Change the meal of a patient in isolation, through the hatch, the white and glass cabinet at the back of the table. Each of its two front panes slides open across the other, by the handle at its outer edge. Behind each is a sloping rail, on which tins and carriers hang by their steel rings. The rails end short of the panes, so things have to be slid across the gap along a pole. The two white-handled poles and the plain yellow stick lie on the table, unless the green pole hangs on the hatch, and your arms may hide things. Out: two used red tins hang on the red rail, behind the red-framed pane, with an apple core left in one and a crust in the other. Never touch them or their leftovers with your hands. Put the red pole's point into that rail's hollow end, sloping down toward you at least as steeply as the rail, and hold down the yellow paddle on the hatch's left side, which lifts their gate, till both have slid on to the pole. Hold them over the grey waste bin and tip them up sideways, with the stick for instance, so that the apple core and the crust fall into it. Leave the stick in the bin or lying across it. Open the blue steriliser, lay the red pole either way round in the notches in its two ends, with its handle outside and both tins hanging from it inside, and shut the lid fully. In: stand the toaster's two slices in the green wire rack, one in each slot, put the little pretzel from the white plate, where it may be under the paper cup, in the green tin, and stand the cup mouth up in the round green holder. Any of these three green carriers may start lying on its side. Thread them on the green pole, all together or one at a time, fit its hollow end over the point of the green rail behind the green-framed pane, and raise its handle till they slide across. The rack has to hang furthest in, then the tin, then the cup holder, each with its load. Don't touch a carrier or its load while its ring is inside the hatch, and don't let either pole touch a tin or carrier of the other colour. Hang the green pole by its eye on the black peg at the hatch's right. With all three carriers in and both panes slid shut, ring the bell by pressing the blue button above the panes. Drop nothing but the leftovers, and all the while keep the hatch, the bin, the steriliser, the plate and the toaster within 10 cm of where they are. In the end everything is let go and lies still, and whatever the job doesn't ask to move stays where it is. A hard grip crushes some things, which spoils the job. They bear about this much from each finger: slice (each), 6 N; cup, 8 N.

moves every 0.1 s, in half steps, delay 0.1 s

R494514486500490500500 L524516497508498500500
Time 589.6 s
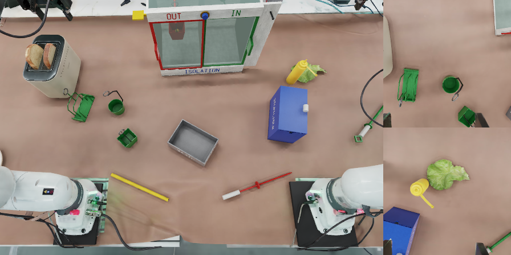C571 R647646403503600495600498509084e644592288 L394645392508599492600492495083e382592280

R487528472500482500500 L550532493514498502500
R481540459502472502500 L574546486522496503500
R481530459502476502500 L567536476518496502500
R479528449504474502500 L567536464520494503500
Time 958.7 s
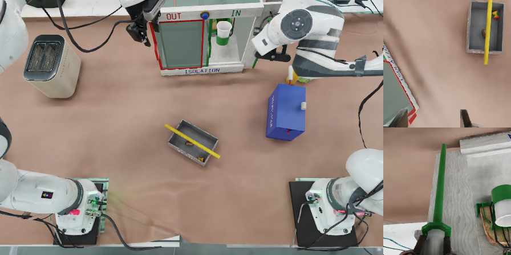C571 R575682411510578562401500515018e674613314 L468653381516598492457500410055e393595286

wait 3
R500500500
R500500504
R500500508
R502502512
R500502516
R499506520
R497508524
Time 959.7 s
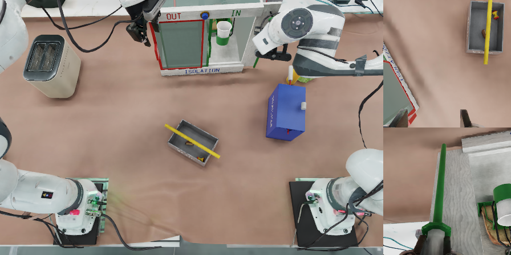C571 R575681412510578562401501516018e674613314 L468653381516598492457500410055e393595286

R493508526
R487506522
R485508524
R483510524
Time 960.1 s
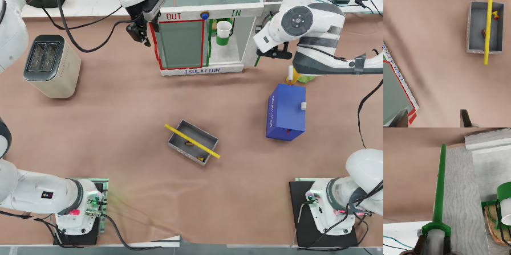C571 R577682414511578561401501516018e674614315 L468653381516598492457500410055e393595286

R483510520
R484514518
R484518516
R484516514
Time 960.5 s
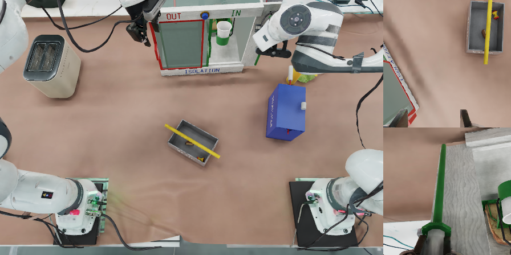C571 R577683416512578562401502516018e673614316 L468653381516598492457500410055e393595286

R484514512
R486512510
R486510510
R488508508
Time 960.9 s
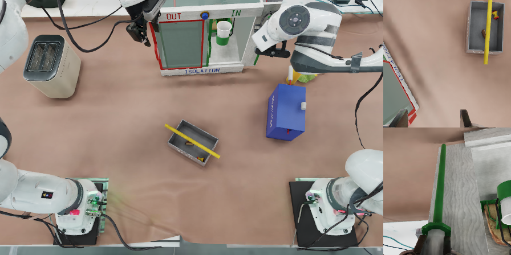C571 R576684417511578562401501516018e673615317 L468653381516598492457500410055e393595286

R492506504
R494502502
hold
hold
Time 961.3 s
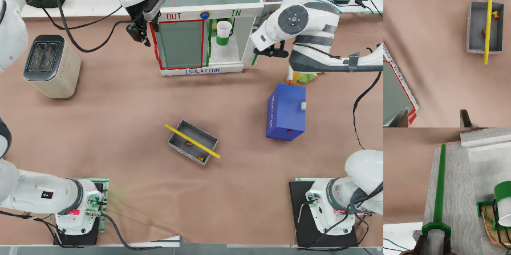C571 R575685418510578561401500515018e672616318 L468653381516598492457500410055e393595286

hold
hold
R500498498500500500514
R500498498500500500514
R500498498500500500514
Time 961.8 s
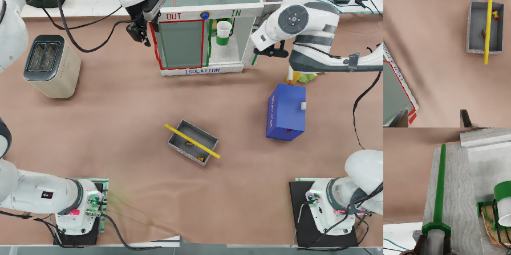C571 R575685418510578561401500515021e672616318 L468653381516598492457500410055e393595286

R500498498500500500507
hold
hold
hold
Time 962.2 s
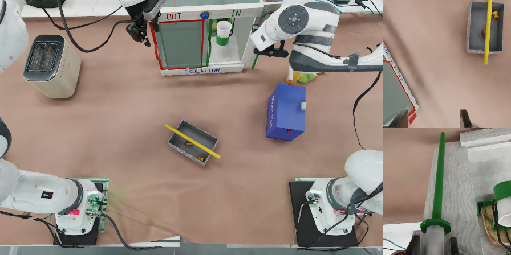C571 R575685418510578561401500515032e672616318 L468653381516598492457500410055e393595286

hold
hold
hold
hold
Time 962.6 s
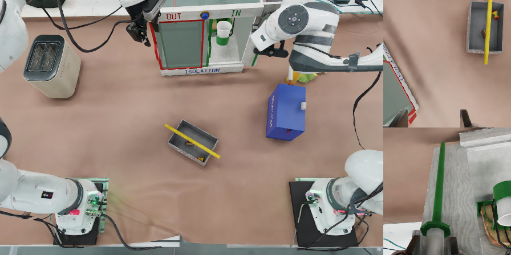C571 R575685418509578561401500515032e672616318 L468653381516598492457500410055e393595286

hold
hold
R502488490
R501476480
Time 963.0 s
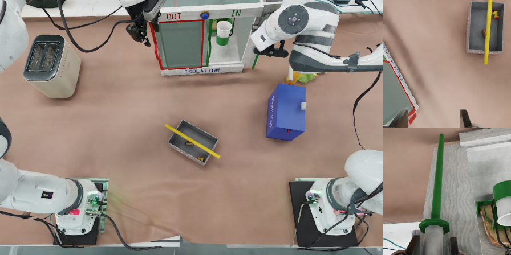C571 R574684418509578561401500515032e672615318 L468653381516598492457500410055e393595286

R501464470
R503460460
R506444440
R506432422496502496500
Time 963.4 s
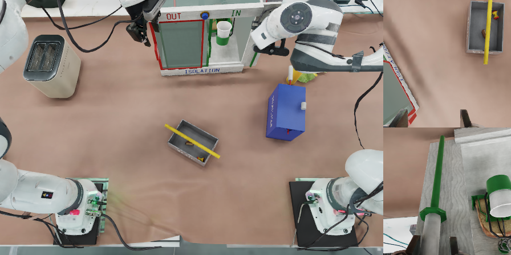C571 R572678416508577563401498514032e673614316 L468653381516598492457500410055e393595286

R480450423
R456476433500500494500
R455502451500500492500
R447528469500504492500
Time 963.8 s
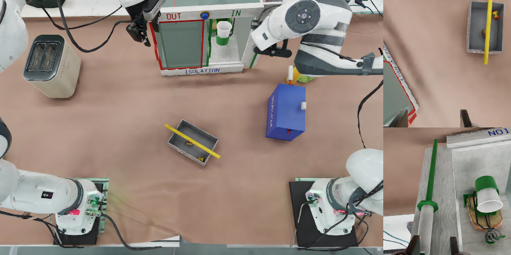C571 R567669407505577564401496511032e673613314 L468653381516598492457500410055e393595286

R440538482502506492500
R432544492506508492500e402462497
R448528503508508492500e412462492
R442520510512508492500
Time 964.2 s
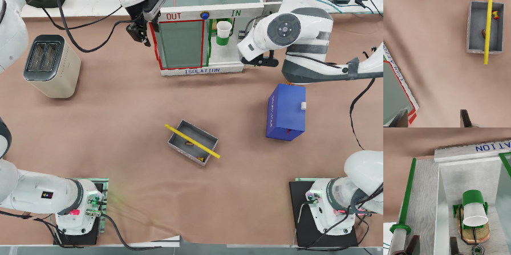C571 R557676402504578562400498510032e666612317 L468653381516598492457500410055e393595286

R440514514514506494500
R428518514514504494500
R444510514514504496500
R442512516514504496468
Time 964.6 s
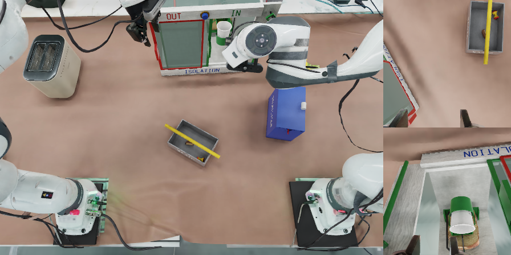C571 R546682401505577564400499509032e656612319 L468653381516598492457500410055e393595286

R438514516516504496468
R430520516516504496469
R444512514514504496484
R440514512514504498500e424500498
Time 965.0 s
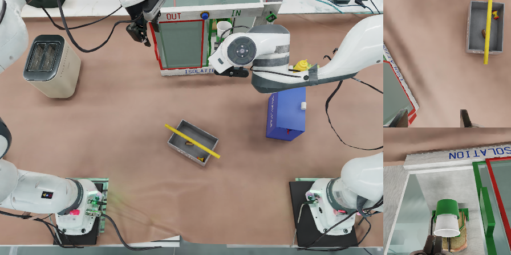C571 R536686401505575566400500509001e646613322 L468653381516598492457500410055e393595286

R438514514514504498500e424508502
R428522514514502498500
R442516512512502498500
R438522510510502498500
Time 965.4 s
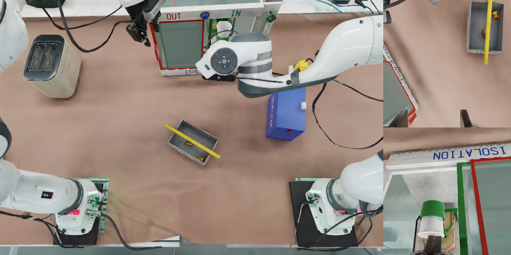C571 R527690402505572569400500508000e637615324 L468653381516598492457500410055e393595286

R434530512510502500500
R424540514510502500500
R438540512506504500500
R459550531
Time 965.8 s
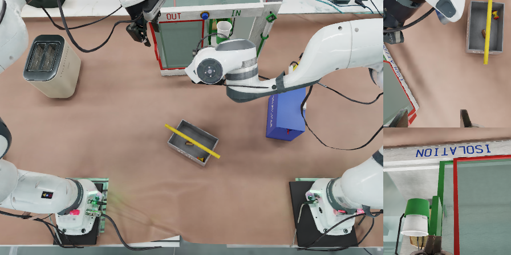C571 R516693402505568573400500506000e627618325 L468653381516598492457500410055e393595286

R479558549
R504556562
R518554561e493530520
R527538543e508512510
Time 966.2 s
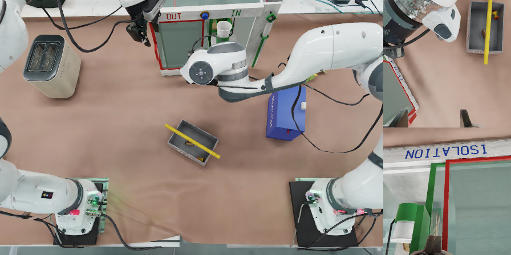C571 R514700407506567574400501508000e623624328 L468653381516598492457500410055e393595286

R531520527
R552504513
R576500510
R602498507
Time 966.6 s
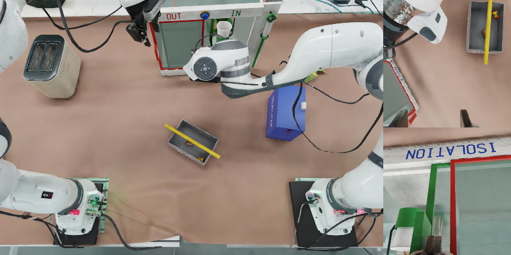C571 R516704411506568573400500508000e624626330 L468653381516598492457500410055e393595286

R620494505506500498500
R606492501508500496500
R608490497508500496500
R610490495508502496500
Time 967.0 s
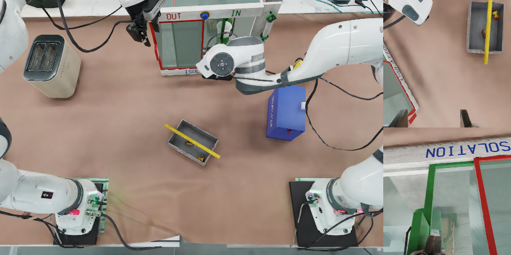C571 R529705414504570571400499507000e634622329 L468653381516598492457500410055e393595286

R592490493508502496500e539436449
R600490495508502496500e540432441
R608488495508504496500
R598488495508504496500
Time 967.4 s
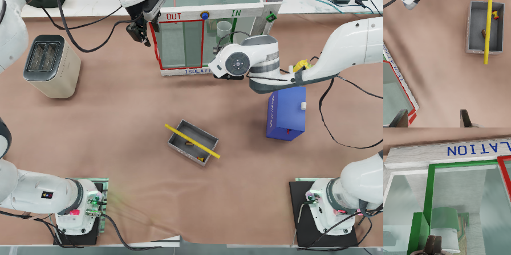C571 R539705414503570572400498506000e642617326 L468653381516598492457500410055e393595286

R606488495508506494500
R610488495508506494500
R600488495506506496500
R588488494506506496500
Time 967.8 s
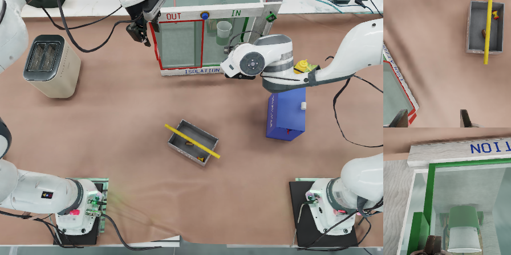C571 R550705415503569572400499506000e648612321 L468653381516598492457500410055e393595286

R578488492508504496500
R568488492508504496500
R554488491508504496500
R542488493508504496500
